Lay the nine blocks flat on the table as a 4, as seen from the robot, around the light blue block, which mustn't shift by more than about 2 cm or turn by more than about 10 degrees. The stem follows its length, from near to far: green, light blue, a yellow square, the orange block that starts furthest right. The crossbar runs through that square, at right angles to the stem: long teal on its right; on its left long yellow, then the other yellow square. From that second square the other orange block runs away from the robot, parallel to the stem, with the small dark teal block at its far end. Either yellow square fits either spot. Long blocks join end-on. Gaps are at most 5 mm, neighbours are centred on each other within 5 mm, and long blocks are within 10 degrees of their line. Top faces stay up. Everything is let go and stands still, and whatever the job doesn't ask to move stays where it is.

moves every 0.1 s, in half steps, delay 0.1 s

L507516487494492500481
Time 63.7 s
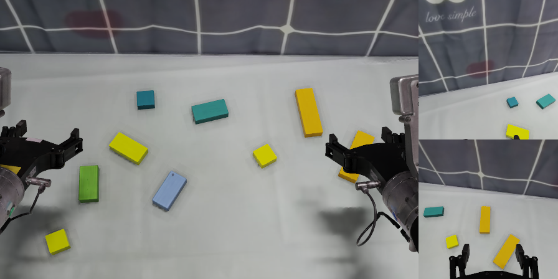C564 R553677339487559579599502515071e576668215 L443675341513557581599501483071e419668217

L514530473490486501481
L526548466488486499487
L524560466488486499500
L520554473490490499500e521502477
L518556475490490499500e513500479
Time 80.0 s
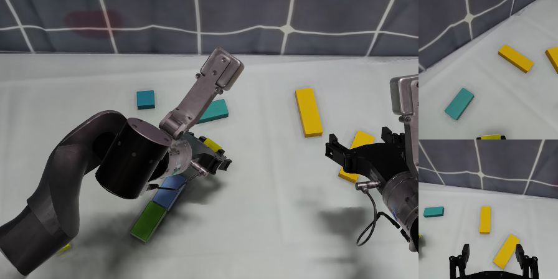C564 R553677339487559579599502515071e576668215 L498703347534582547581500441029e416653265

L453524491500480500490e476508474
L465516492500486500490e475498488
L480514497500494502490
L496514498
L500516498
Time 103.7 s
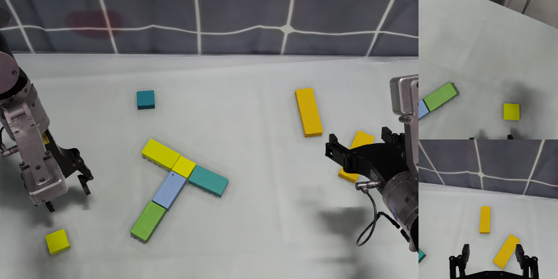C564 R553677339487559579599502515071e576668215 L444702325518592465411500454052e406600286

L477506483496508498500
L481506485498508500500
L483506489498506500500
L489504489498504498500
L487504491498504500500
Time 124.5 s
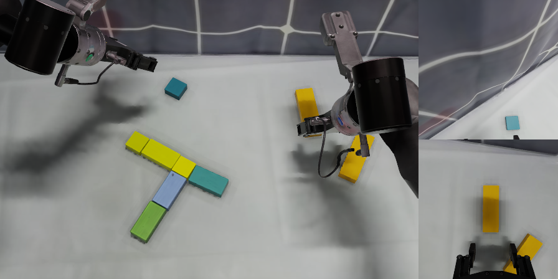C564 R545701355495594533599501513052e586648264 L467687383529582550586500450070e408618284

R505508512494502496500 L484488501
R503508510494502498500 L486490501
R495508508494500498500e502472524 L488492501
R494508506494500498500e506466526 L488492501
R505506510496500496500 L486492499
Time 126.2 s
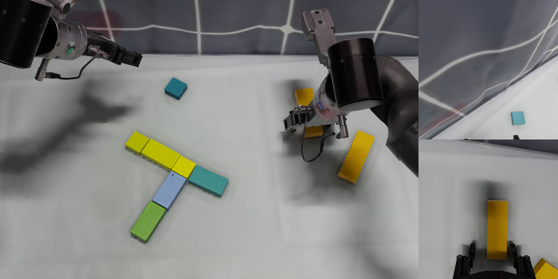C564 R545712363497597526599500512049e583636277 L463684383529582550586500450070e405617283

R498506500500500500468
R500502500500500500472
R500502500500500500482e502492504
R500502500500500500488
R502502500500502500488
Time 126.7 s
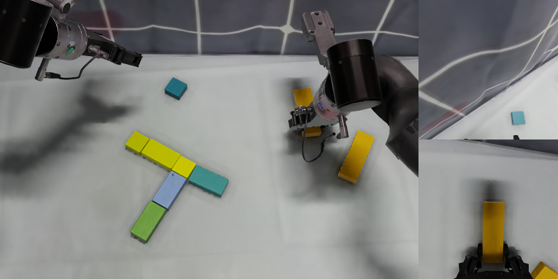C564 R544713363497597526599500513029e583635277 L463684383529582550586500450070e405617283

R504502500500502500488
R502474500
R502446500
R498454504
R498480506e508484505
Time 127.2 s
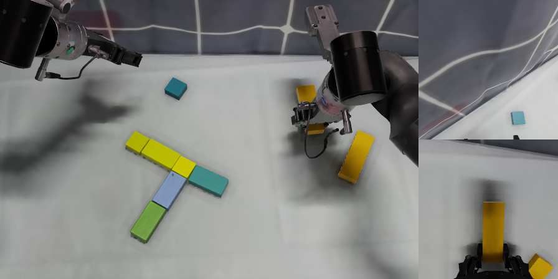C564 R544706363497597526599500512029e584634277 L463684383529582550586500450070e405617283

Re504488504
R502496504
hold
hold
hold
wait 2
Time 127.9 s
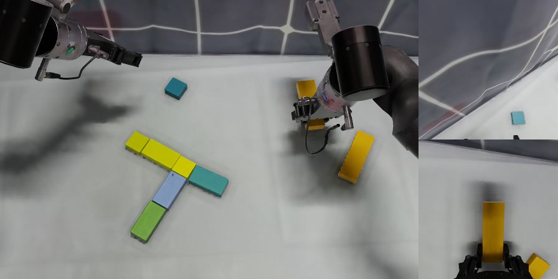C564 R544706363497597526599500512029e584633278 L463684383529582550586500450070e405617283

R474496498498510506490
R448492497499522512490
R426492497499520514490
R421492493501516512490
R424492495501516510490
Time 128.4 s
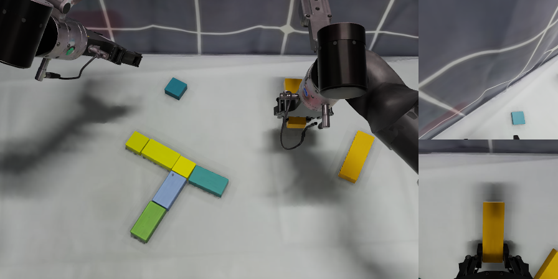C564 R533704363494596526600507497029e580635279 L463684383529582550586500450070e405617283

R421494493501516510490e469500512
R420494495501516510490e467498514
R430492497501514508490
R424494497501514510490
R424496495501516510490
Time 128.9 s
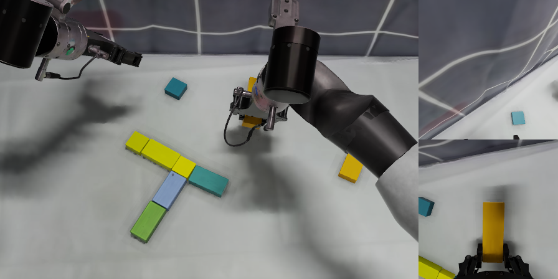C564 R515702362490595528597516482029e571636281 L463684383529582550586500450070e405617283

R423498493501514508490
R423498493503514510490
R424500495503516510490
R425502493501516510490e460494509
R423502493503516508490e458490509
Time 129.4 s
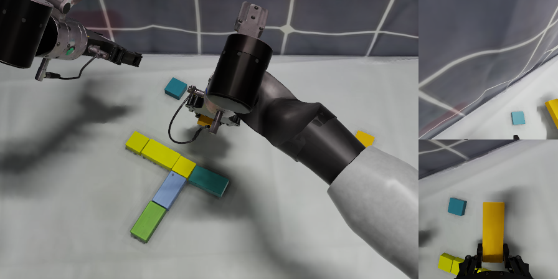C564 R496702361486594531591525468029e560638282 L463684383529582550586500450070e405617283

R428500499504514506490
R430500497503512508490
R456502497502508506490
R464506496502508504490
R466510496502508504490e478492503
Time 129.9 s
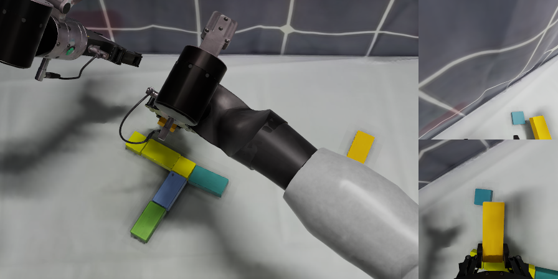C564 R483702361485592536586530459029e551637283 L463684383529582550586500450070e405617283

R461510493500506504490e478490505
R476506500502506502490
R478504499
R480506497502502502490
R482506497500504502490
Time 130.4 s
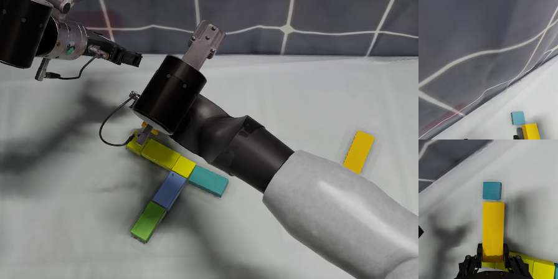C564 R477704361484591538583533455029e546636283 L463684383529582550586500450070e405617283

R484506497
R482504497500502502490
R484504499502504502490
R490502499
R496504496e502494504
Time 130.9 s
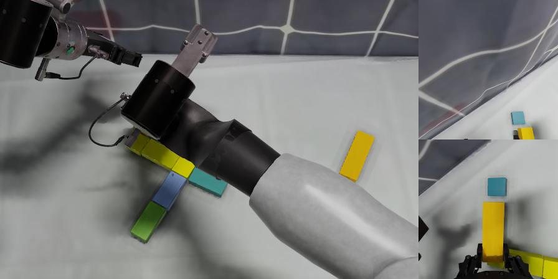C564 R474705361485591539581534453029e544636283 L463684383529582550586500450070e405617283

R498502496e504494504
hold
hold
hold
hold
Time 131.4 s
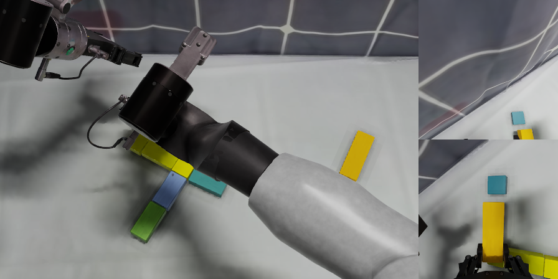C564 R473705360485591539581534453029e544635283 L463684383529582550586500450070e405617283

hold
R502504502494496504490
R504510504488494507490
R509510509488496507490
R502508506490498505490
R496502502494498504490
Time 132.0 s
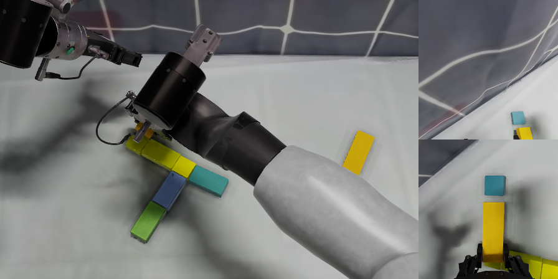C564 R474707361480593531582534453029e543634284 L463684383529582550586500450070e405617283

R498500502
R500500506
R505502508
R500500506
R496500502502500500490
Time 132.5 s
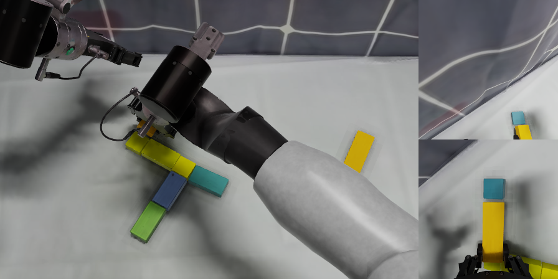C564 R475708362479593530581534453029e542633284 L463684383529582550586500450070e405617283

R496502500504500498490
R496504500504502498490
R496508498504502498490
R494508496506502498490
R494510494506500498490
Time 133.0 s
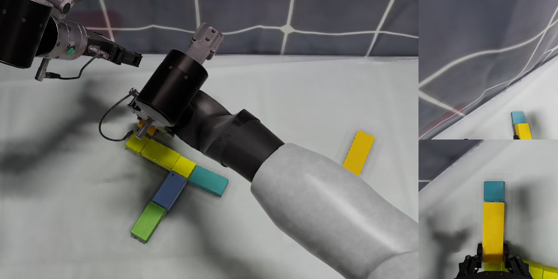C564 R475709362481592534581534453029e542634284 L463684383529582550586500450070e405617283

R496512496506500498490
R500512498504502496490
R500512498504502496490
R496508496
R496508496502500500490
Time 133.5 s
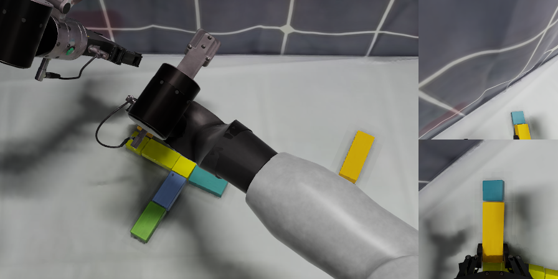C564 R475711362484591538582534453029e542635283 L463684383529582550586500450070e405617283

R496504498
R496504498
R498502498502500500514
R498502498500500500513
R498502498500500500511
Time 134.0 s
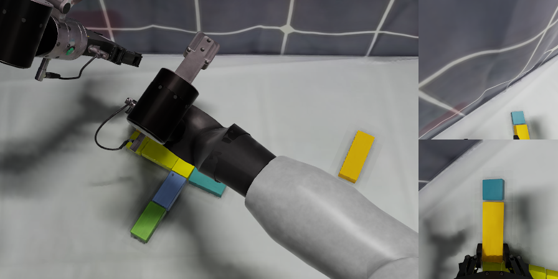C564 R474711362484591539581534453040e542636283 L463684383529582550586500450070e405617283

hold
hold
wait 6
R500474500
R500446500
R528446500502500494510
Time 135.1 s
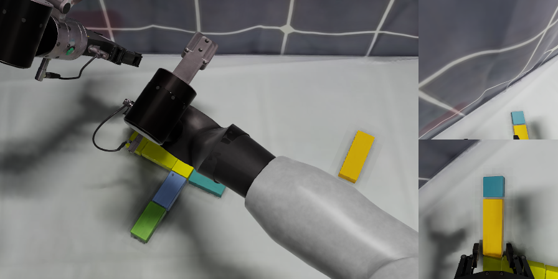C564 R474707361484591538582534453042e544636283 L463684383529582550586500450070e405617283

R554460496505502488510
R574480491505504486507
R573488487503502488500
R577494487501502490500
R550496493502500494500
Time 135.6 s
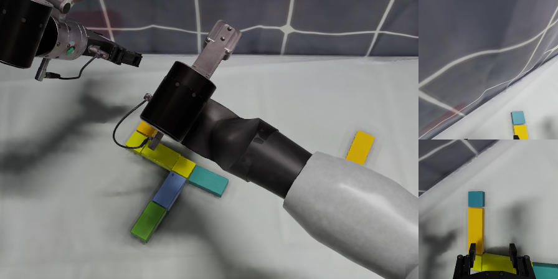C564 R489701359494591541584527453051e556635284 L463684383529582550586500450070e405617283

R552498493501500492500
R563498488501500490500
R581498487503502488500e564488498
R553500490502502494500e544484501
R554496494501502492500
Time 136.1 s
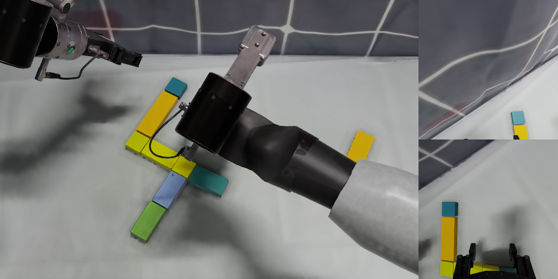C564 R503701356501590543586522453051e568635283 L463684383529582550586500450070e405617283

R564496492503500490500
R579498489503502488500
R553500490502502494500
R551502491502500494500
R563502488503500490500e548478493
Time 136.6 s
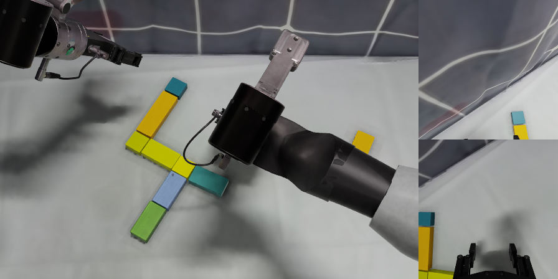C564 R516700353507589545587517453051e578633281 L463684383529582550586500450070e405617283

R581504487503502488500e555472490
R552498495503500492500
R552498495502500494500
R563500490503500492500
R581502489503502488500
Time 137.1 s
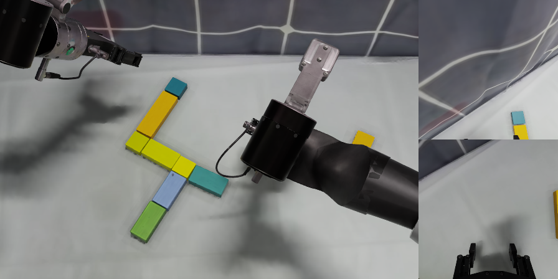C564 R531700351514587547588511454051e588629278 L463684383529582550586500450070e405617283

R549504489501500492500e530476492
R551504489501500492500e530474492
R566500492503500490500
R575504489503502490500
R551504491502500494500
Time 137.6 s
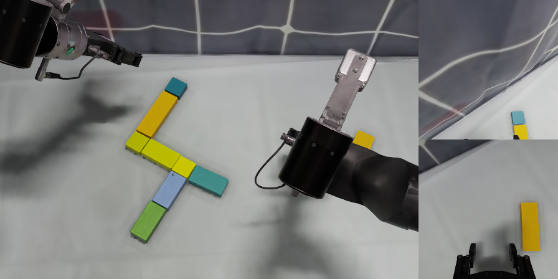C564 R546702348521585549588505454051e596625274 L463684383529582550586500450070e405617283

R542504491502500494500
R540504493502500494500e520476495
R540506491e518474497
R536500498502500494500
R528498498
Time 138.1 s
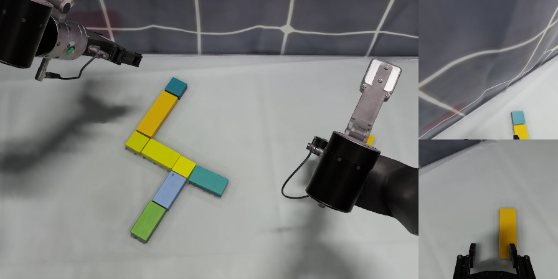C564 R555703346524583550589502454051e601621272 L463684383529582550586500450070e405617283

R522500497
R520500499502500498500
R520500499e504482502
R518502497500500496500e504480504
R520496501
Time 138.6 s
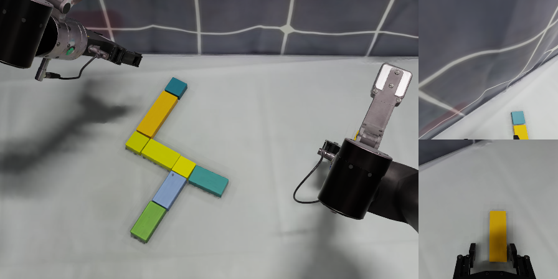C564 R559704344525583550589501455051e603619271 L463684383529582550586500450070e405617283

R514496501
R510498501
R504498502
R504498502
R504498502
R504498502
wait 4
R509516515
R516532529
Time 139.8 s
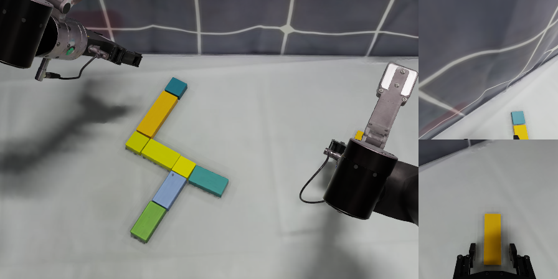C564 R561704346526582551589500455051e604619271 L463684383529582550586500450070e405617283

R511526517
R505526508
R501532508
R502530504500502500491
R500522498500502500491
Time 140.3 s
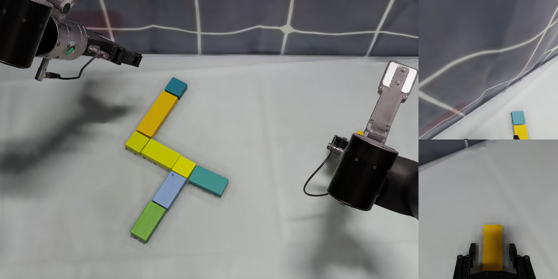C564 R563711350526582551589500454049e602621272 L463684383529582550586500450070e405617283

R496512498500500500468
R496506498500500500473
R496502498500500500482
R498502498500500500488
R498502498500500500488
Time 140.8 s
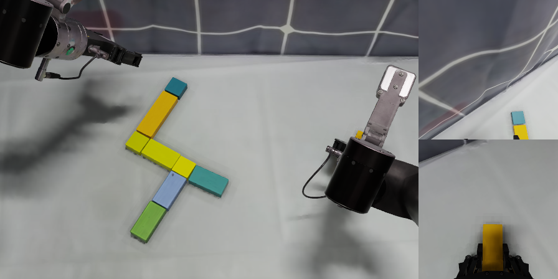C564 R563712350527582551589500454029e601621272 L463684383529582550586500450070e405617283

R498502498500500500488
R498476498
R498448498
R500454506
R501478508
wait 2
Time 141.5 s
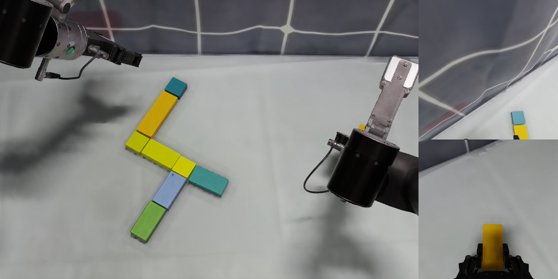C564 R563706349527582551589500454029e601619272 L463684383529582550586500450070e405617283

R474494504500500502490
R447488510502502504490
R425486515504502506490
R423488515
R423490513502500504490
R449492509
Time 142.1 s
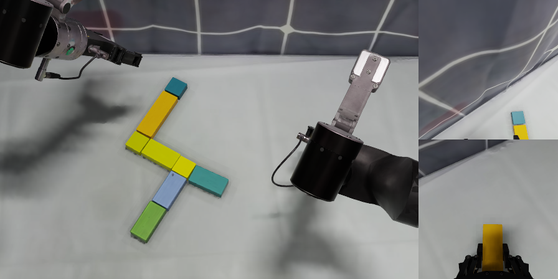C564 R547704351525582552588503453029e594621278 L463684383529582550586500449070e405617283

R451494509502502504490
R441494512
R421494513502500504490
R449496509
R450498507500502504490e461496521
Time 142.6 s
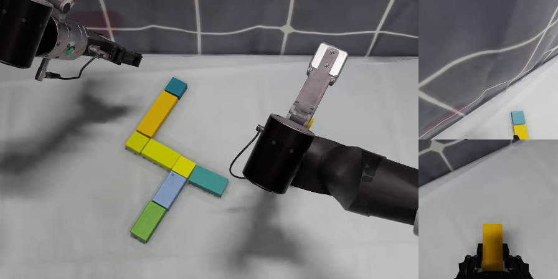C564 R533702354523582553588506453029e583623283 L463684383529582550586500449070e405617283

R441500510e449498523
R423494515504500502490
R451496509
R448500507502500504490
R441504510
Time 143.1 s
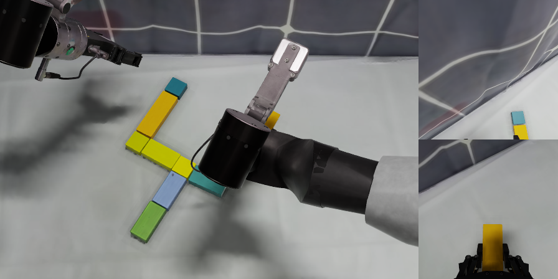C564 R521702356523581553587508451029e572624287 L463684383529582550586500449070e405617283

R420504509502502504490
R448502507
R450510505
R449516509500502502490
R440516506
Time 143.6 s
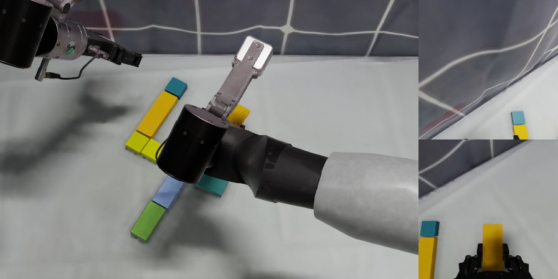C564 R506703358522581554586510450029e560626288 L463684383529582550586500449070e405617283

R454514505500500504490
R470510502
R488512499
R496514500
R500516500
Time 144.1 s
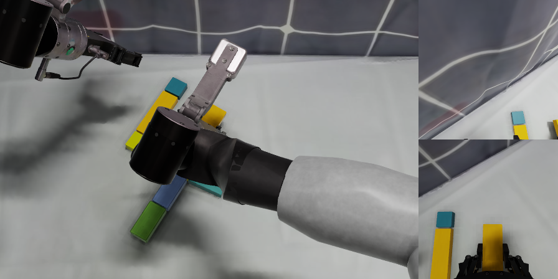C564 R500706359520581554586512450029e553628288 L463684383529582550586500449070e405617283

R498514498
R498516498
R498518498
R500516498
R498512496
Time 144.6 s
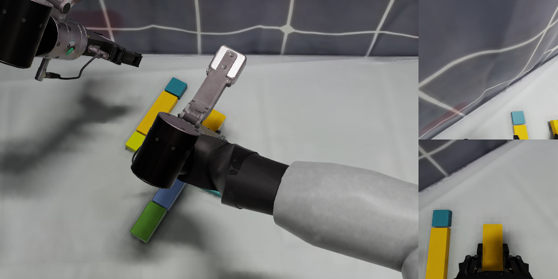C564 R500710359520582554586512450029e552630287 L463684383529582550586500449070e405617283

R496510494
R493508492
R493506492
R496504494
R498504496
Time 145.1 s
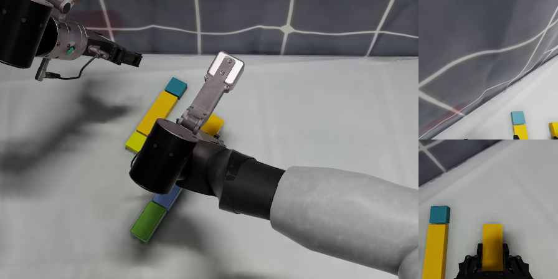C564 R499711358520582554586512450029e551630287 L463684383529582550586500449070e405617283

R498502498
hold
R498502498502500500518
R498502498502500500518
R498502498500500500515
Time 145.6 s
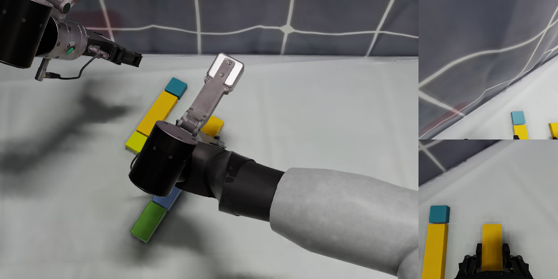C564 R499712357520581555586512450043e551631286 L463684383529582550586500449070e405617283

hold
hold
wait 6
R500472500
R500446500
R520438499500500498524
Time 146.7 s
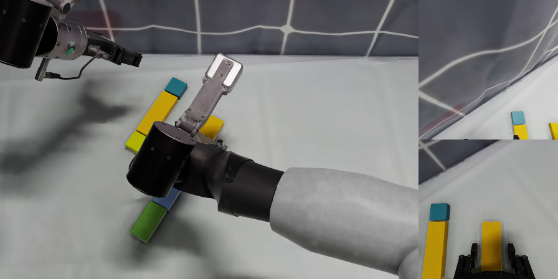C564 R498707357521581554586512450047e553629287 L463684383529582550586500449070e405617283

R542446491498500494524
R559460486498500494516
R565466484498500496500
R571472479498500496500
R547480489
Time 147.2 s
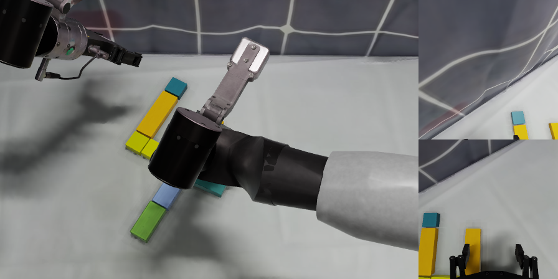C564 R511698352524582552586507450070e565622289 L463684383529582550586500449070e405617283

R549482489500500496500
R559484480498500494500
R571480483500500494500
R549484489
R541490489498500496500
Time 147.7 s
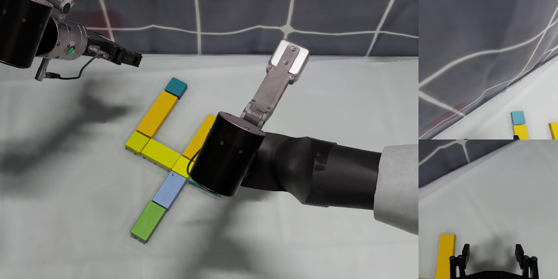C564 R524694348526582551586504450070e576615288 L463684383529582550586500449070e405617283

R537494488
R538494492
R532496492
R526496492500500498500
R522496495
